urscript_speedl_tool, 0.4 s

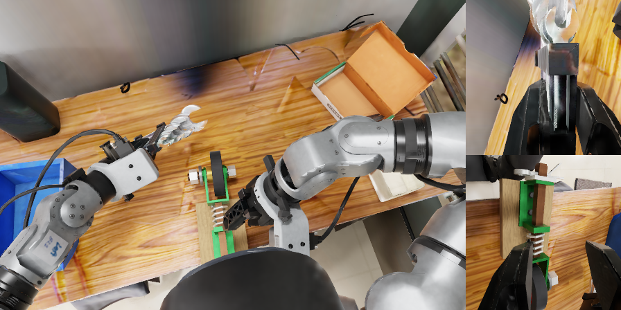R 11 564 80, -47 84 -28, -83 -53 -18, 41. L -140 588 206, 46 52 71, 48 53 -70, 19. Camera 698, 0 95 31, 100 0 0

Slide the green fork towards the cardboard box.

speedl(in_tool([0.003, 0.010, 0.028, 0.35, 0.05, 0.12]), a=5) # right
rq_move(126) # right
speedl(in_tool([-0.033, -0.025, 0.015, -0.05, -0.29, -0.36]), a=5) # left
rq_move(255) # left
